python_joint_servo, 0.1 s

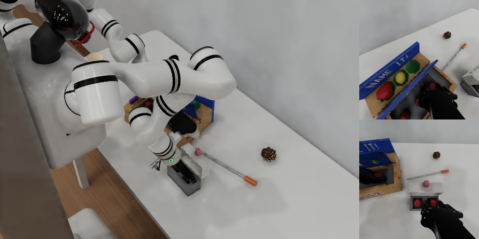R joints 73 90 -28 125 11 -71 -21, 248 -216 66, 42 -4 -91, -7 -100 1, 41. L joints -71 -103 155 81 132 55 -238, 361 -10 71, 31 -21 -93, -57 -82 -1, 40. Camera -260 -773 1032, 46 55 -70, 76 -65 0
right.servo_j([1.275, 1.565, -0.495, 2.182, 0.188, -1.247, -0.359])
right.gripper.move(0.041)
left.servo_j([-1.244, -1.801, 2.710, 1.407, 2.308, 0.965, -4.162])
left.gripper.move(0.040)

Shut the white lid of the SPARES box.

right.servo_j([1.283, 1.553, -0.493, 2.185, 0.193, -1.235, -0.361])
right.gripper.move(0.047)
left.servo_j([-1.249, -1.799, 2.707, 1.412, 2.307, 0.971, -4.165])
left.gripper.move(0.047)
